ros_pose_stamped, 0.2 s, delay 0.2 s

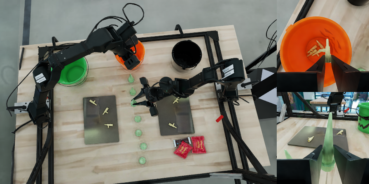R 5 0 102, -17 95 -26, 98 18 0, 17. L 231 0 154, 17 -35 -92, -90 -44 0, 9. Camera -194 -6 1035, 25 -2 -97, -11 -99 -1
right_pose: {position: {x: 0.0055, y: 0.0003, z: 0.1015}, orientation: {x: -0.510, y: -0.610, z: -0.390, w: 0.464}}
right_gripper: {position: 0.0171}
left_pose: {position: {x: 0.2311, y: 0.0000, z: 0.1537}, orientation: {x: 0.832, y: -0.518, z: 0.166, w: 0.104}}
left_gripper: {position: 0.0088}

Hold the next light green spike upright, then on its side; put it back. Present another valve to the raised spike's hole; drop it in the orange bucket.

right_gripper: {position: 0.0000}
left_pose: {position: {x: 0.2556, y: 0.0037, z: 0.1524}, orientation: {x: 0.847, y: -0.498, z: 0.160, w: 0.097}}
left_gripper: {position: 0.0000}
